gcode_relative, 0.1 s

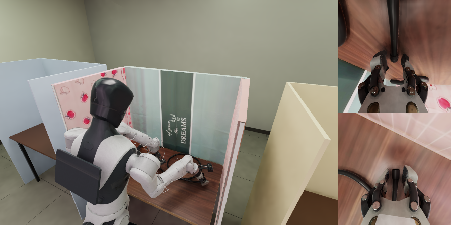R 465 -470 23, 27 -55 -79, -90 -45 0, 36. L 493 7 17, 18 6 -98, -85 51 -12, 37. Camera -482 -602 1079, 81 39 -44, 43 -90 0

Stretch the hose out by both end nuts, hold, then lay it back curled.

T1 G91 G1 X0.0 Y0.0 Z0.0 A0.0 B0.0 C0.0 S40.5
T2 G91 G1 X0.0 Y0.0 Z0.0 A0.0 B0.0 C0.0 S39.7
